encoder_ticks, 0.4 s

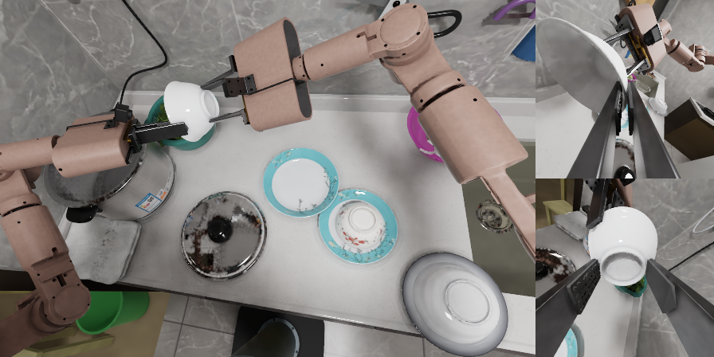R joints -26 90 47 -41 99 70 -110, 550 85 309, -1 90 -43, 80 27 54, 56. L joints 56 98 56 89 -58 -106 -136, 490 140 309, 40 -90 -20, -79 -44 43, 5. Camera 244 -120 684, 38 19 -91, 15 -98 -14
1751,3068,2578,1584,3171,2839,798,56,2684,3168,2684,3056,1394,843,503,5

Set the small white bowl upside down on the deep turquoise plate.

1751,3068,2578,1584,3171,2839,798,48,2685,3167,2686,3055,1390,845,501,44
